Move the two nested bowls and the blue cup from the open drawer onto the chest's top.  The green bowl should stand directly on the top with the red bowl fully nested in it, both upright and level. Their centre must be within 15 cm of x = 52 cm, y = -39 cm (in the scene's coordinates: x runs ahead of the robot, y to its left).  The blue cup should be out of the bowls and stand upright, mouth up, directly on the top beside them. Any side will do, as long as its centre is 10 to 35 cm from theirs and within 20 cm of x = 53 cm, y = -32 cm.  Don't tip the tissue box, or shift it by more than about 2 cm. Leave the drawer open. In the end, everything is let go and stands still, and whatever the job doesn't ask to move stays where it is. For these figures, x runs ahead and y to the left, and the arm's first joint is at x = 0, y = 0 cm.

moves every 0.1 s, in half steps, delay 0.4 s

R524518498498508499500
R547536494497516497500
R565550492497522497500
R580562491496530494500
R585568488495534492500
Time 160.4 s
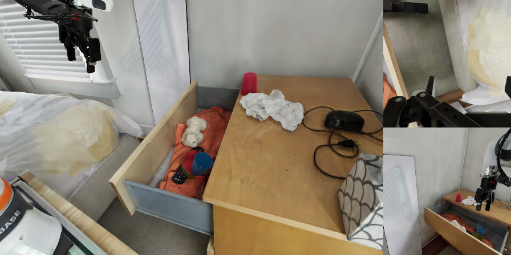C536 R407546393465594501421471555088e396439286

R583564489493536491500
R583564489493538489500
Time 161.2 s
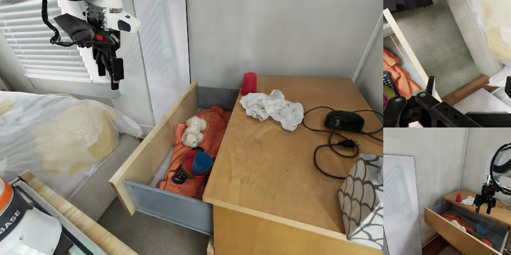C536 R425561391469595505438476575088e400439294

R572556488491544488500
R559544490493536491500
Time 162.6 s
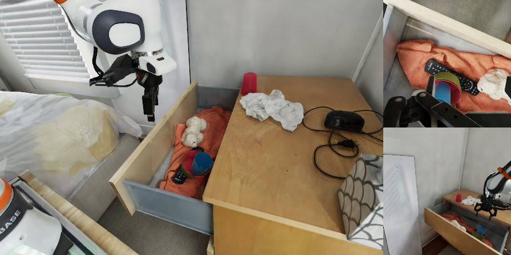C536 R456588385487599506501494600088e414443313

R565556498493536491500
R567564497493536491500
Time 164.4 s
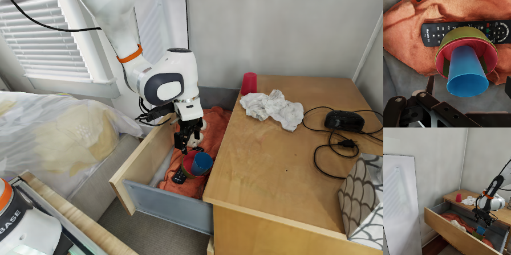C536 R485625380500600498551502586088e435466340

R512514507
R510510508
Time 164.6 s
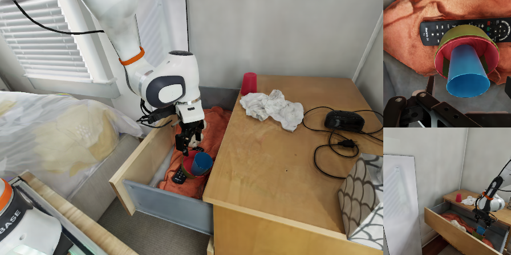C536 R485626380500600498552502585088e436467341

R508504507
R508502507
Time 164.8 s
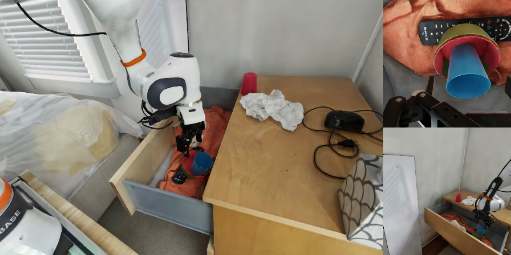C536 R486628380500600498552502585088e437468341

R508500507
R509500505
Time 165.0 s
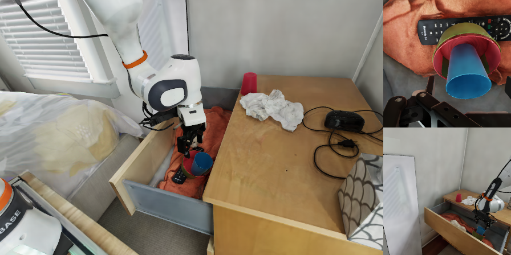C536 R486629380500600498552502585088e437469342

R507500505
R504502501
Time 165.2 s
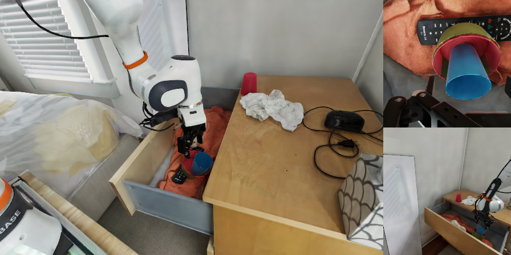C536 R486629380500600498552502585088e437469342

hold
hold
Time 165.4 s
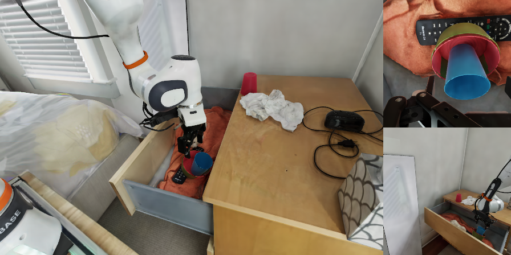C536 R487629380500600499552501585088e438469342

hold
hold
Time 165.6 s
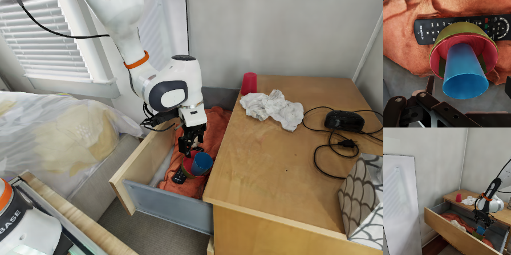C536 R487629380500600500552500585088e438469342

hold
hold
